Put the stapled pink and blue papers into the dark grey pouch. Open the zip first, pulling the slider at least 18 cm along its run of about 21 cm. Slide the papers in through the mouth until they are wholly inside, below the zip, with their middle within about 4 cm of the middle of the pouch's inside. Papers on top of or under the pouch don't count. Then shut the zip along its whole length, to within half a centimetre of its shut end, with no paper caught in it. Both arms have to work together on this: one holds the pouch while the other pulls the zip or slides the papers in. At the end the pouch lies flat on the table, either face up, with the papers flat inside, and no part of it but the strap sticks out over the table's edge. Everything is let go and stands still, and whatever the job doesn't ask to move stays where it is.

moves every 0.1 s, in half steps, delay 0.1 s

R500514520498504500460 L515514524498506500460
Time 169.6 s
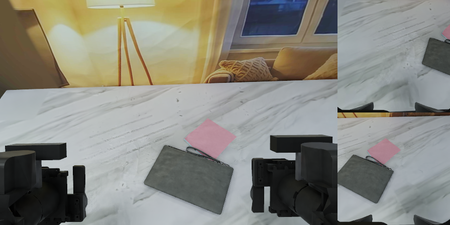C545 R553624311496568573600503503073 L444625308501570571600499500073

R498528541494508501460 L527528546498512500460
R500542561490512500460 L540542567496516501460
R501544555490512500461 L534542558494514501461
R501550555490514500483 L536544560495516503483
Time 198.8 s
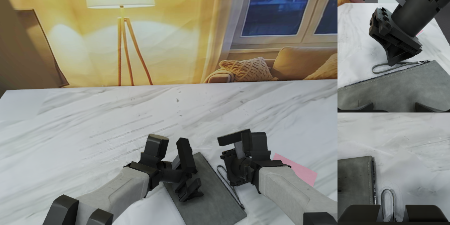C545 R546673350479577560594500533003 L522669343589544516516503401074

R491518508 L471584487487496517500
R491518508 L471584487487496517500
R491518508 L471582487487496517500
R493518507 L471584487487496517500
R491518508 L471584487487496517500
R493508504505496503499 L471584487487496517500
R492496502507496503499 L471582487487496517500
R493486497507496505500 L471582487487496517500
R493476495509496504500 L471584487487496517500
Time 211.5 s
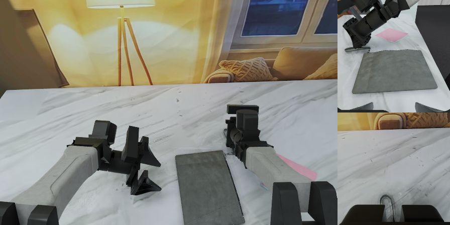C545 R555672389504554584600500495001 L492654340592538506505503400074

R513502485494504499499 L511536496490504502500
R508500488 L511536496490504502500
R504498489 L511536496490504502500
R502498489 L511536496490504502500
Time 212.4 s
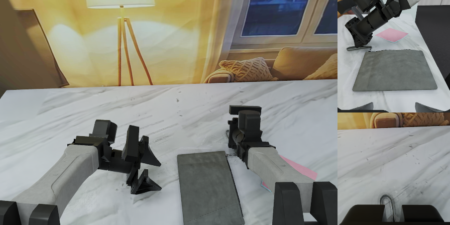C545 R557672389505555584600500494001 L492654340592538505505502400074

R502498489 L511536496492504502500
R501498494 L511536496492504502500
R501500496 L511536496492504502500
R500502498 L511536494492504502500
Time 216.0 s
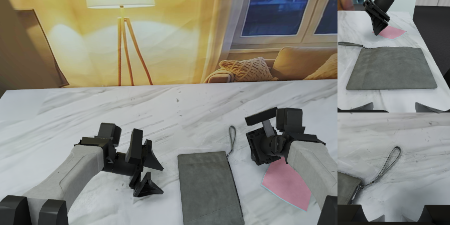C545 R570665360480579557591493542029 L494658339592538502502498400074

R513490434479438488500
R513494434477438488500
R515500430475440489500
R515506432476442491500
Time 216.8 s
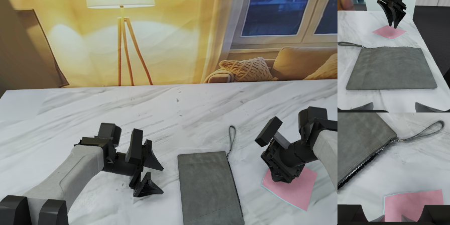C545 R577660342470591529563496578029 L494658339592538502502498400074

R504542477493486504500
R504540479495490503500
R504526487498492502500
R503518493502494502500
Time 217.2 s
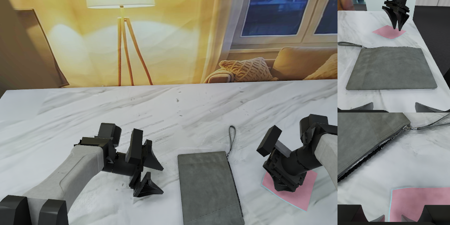C545 R579665337469592522559501581029 L494658339592538502502498400074

R502510498507494503500
R503504504509494502500
R503502514510496500500
R500502522512496500500
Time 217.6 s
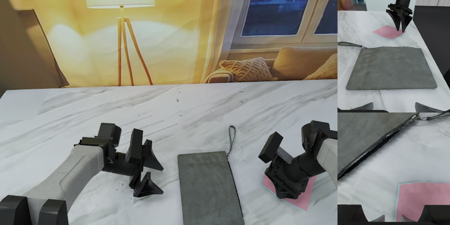C545 R579667333468593519559503581029 L494658339592538502502498400074

R498502523510494500500
R498502523511494502500
R498502523511494502500
R496502523511496502500
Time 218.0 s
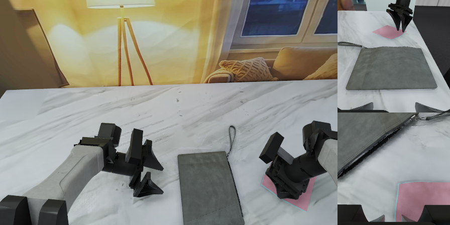C545 R580667333468593520558503581029 L494658339592538502502498400074

R496502523511496502500
R498502523511496502500
R498502521509496502500
R496502521509496502500
R498502521509496502500
R498502521508496500500
R498502521508496500500
R498502521509496502500
R498502521509496502500
R498502521509496502500
R498502521508496500500
R498502521508496500500
R498502521508496500500
R498502521508496500500
R498502519508496500500
R498502519508496500500
R498502519508496500500
R498502519508496500500
R497502517506498501500
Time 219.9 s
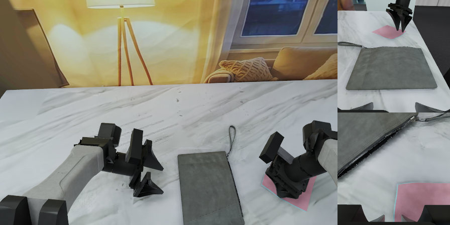C545 R580666334468592521558502582029 L494658339592538502502498400074

R497504515506498501500
R496504511
R496504511
R496504509
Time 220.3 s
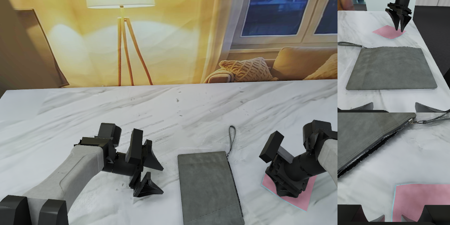C545 R580666335468592522558500582029 L494658339592538502502498400074

R495504507
R495504507
R496510509 L507510496
R494516511 L517520495500498500500
R494522511 L525530493500496500500
R494528511 L531538490
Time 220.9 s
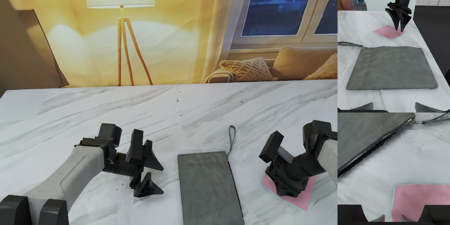C545 R580667335468592523558499582029 L494660339592538502503498400074

R492532512 L533530493502494500500
R493536514 L533518502508494498500
R492536512 L531514502510492498500
R492538510 L529508504510492498500
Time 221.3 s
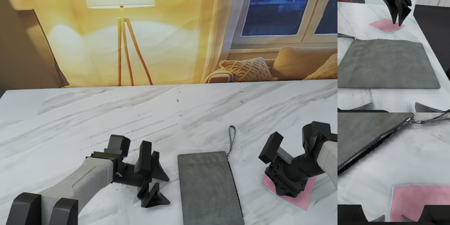C545 R580668336469592525558498582029 L499669336592540501504494400074

R491542506 L524494509512494498500
R491544504496498503500 L522490510512496498500
R490546502495498503500 L519494504508498498500
R490546502495498503500 L516496501506498499500
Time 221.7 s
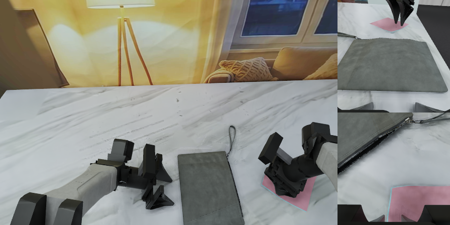C545 R580669336469591526558497582029 L501671337592539504506497400074

R491548504495498503500 L512498498
R492550502495498503500 L510500498
R492550502495498503500 L513500495
R490548500493498505500 L517500495
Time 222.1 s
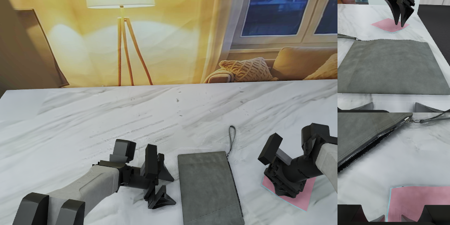C545 R580670337469591526558496582029 L502672338592539505507498400074

R490544500493498504500 L519500494
R490544500493498504500 L521500492
R490544500493498504500 L515500493
R492544500493498504500 L509502494
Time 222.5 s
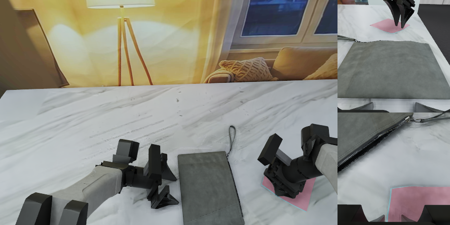C545 R580670337469591526557496582029 L505671338592539505506499400074

R490544500493498504500 L505506493
R490544500493498504500 L505510493
R490544500493498504500 L505514493
R492544500493498504500 L505516493
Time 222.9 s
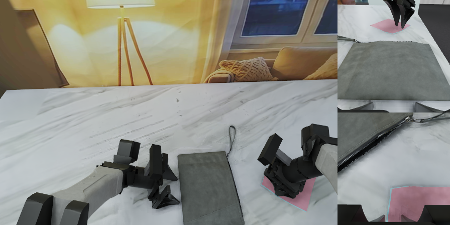C545 R580670337469591526557496582029 L505672338592539506507499400074

R492544500493498504500 L504520491
R492540500493498504500 L504524491
R492534500495498503500 L504528489
R494530499 L504530489
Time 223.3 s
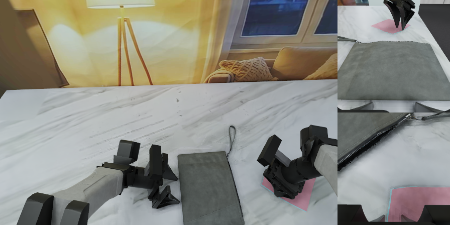C545 R580672337469591526557497582029 L505672338592539506507501400074

R494530499 L504530489
R494530499495498503500 L502530487
R492530500495498503500 L504530487
R492530500495498503500 L502530487
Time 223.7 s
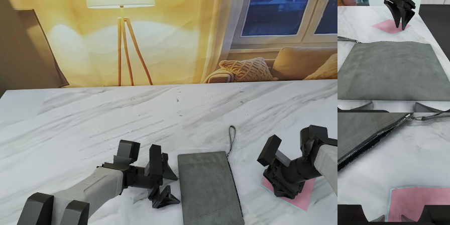C545 R580672337469591526557497582029 L505672338592538507507501400074

R492530500495498503500 L502530487
R494530499 L504530487
R494530499 L504530487
R494526499 L502530487
R494520501 L502530487
R496518501 L502530487
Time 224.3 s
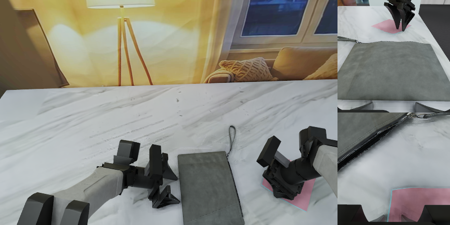C545 R580673337468591525557498582029 L505672338592538507507501400074

R494518501 L504530487
R494518501 L504530487
R496518501 L502530487
R496518501 L502530487
R494518501 L504530487
R496518501 L502530487
R494518501 L502530487
R496518501 L504530487
R496518501 L504530487
R494518501 L502530487
R494518501 L502530487
R496518501 L504530487
R496518501 L504530487
R494518501 L502530487
R494518501 L502530487
R494518501498498502470 L502530487
R496518501498498502470 L504530487
R495520497496500501483 L504530487
R498520498496500501491 L502530487
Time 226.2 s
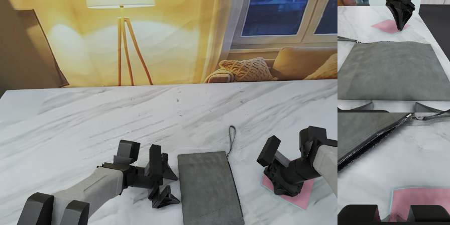C545 R580673337467591525557498582009 L505672338592538507507501400074

R498520498496500501492 L502530487
R498520498496500501492 L504530487
R498520498496500499492 L504530487
R498520498 L502530487
R498520498 L502530487
R498520498 L504530487
R498520498 L504530487
R500510498 L504530487
R500502498 L502530487
R502492498 L504530487
R502482498 L502528487
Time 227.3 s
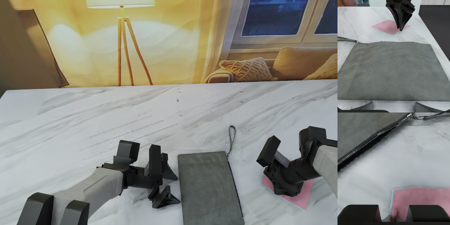C545 R580673337467591525557498582008 L505672338592538507507501400074

R499476496 L502528487
R497470495 L502528487
R486470491 L502530487
R475470487 L502530487
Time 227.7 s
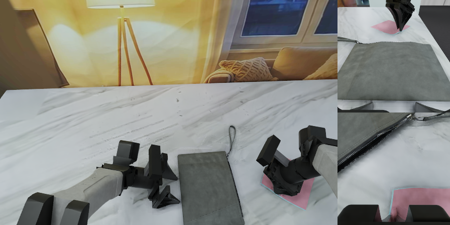C545 R579673337467591525557498582008 L505672338593537507507501400074

R464472483498504498492 L502528487
R458474476498506498492 L502528487
R458472474498508500492 L502528487
R458472474498508500492 L502528487
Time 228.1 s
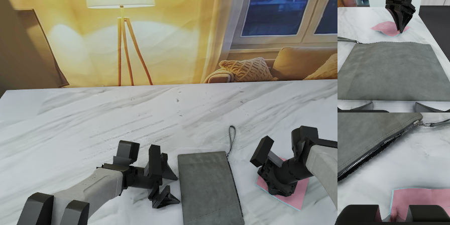C545 R574673336467591524556499583008 L505672338593537507507501400074

R465474478498508500492 L502530487
R478474480500508500492 L502528487
R482474481500506500492 L502530487
R482474481500506500492 L502530487
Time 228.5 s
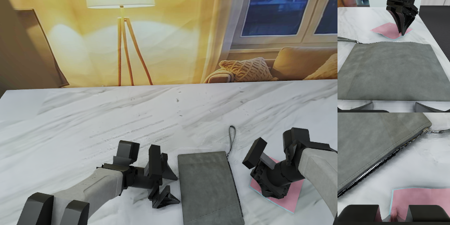C545 R570673335467591524557499582008 L505672338593537507507501400074

R478474480498506500492 L502528487
R475474478498506500492 L502528487
R473474479 L502528487
R480474480 L502528487
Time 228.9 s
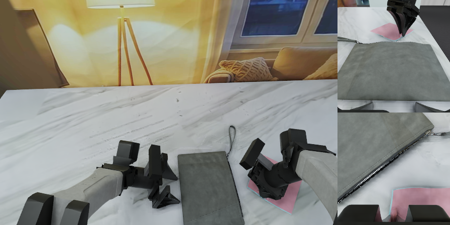C545 R568673334468591525558498581008 L505672338593537507507501400074

R486474482 L502530487
R491474484 L502528487
R493474483 L502528487
R493474483 L502528487
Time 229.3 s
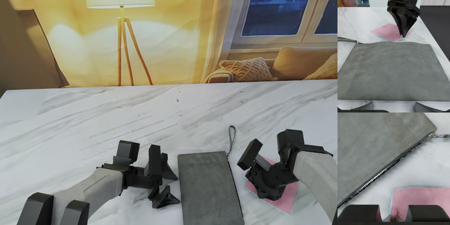C545 R567673334468591525559498581008 L505672338593537507507501400074

R493474483 L502530487
R493474483 L502528487
R493474483 L502528487
R495474487 L502530487
R500476492 L502530487
R505478497 L502528487
